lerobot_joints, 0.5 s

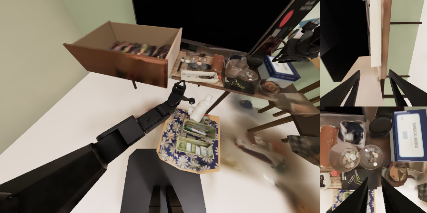R joints -78 67 80 -71 -87 -23 59, 644 -561 172, 46 -16 -87, -32 -95 0, 25. L joints 26 -3 -57 75 -67 2 -25, 614 -112 27, 89 -46 0, 0 -1 -100, 59. Torso joints 128. Base. Camera 219 25 437, 51 0 -86, 0 -100 0
{"right_j1.pos": -78.3, "right_j2.pos": 66.8, "right_j3.pos": 79.8, "right_j4.pos": -70.9, "right_j5.pos": -86.5, "right_j6.pos": -22.6, "right_j7.pos": 58.7, "right_grip.pos": 25, "left_j1.pos": 25.8, "left_j2.pos": -2.8, "left_j3.pos": -56.5, "left_j4.pos": 75.0, "left_j5.pos": -67.0, "left_j6.pos": 2.4, "left_j7.pos": -25.3, "left_grip.pos": 59, "t1.pos": 128.1, "forward.pos": 0.0, "left.pos": 0.0, "turn_left.pos": 0.0}

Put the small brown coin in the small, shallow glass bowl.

{"right_j1.pos": -78.3, "right_j2.pos": 67.2, "right_j3.pos": 79.8, "right_j4.pos": -71.2, "right_j5.pos": -86.6, "right_j6.pos": -22.6, "right_j7.pos": 58.7, "right_grip.pos": 25, "left_j1.pos": 25.8, "left_j2.pos": -2.8, "left_j3.pos": -56.6, "left_j4.pos": 75.1, "left_j5.pos": -67.0, "left_j6.pos": 2.4, "left_j7.pos": -25.3, "left_grip.pos": 60, "t1.pos": 128.1, "forward.pos": 0.0, "left.pos": 0.0, "turn_left.pos": 0.0}
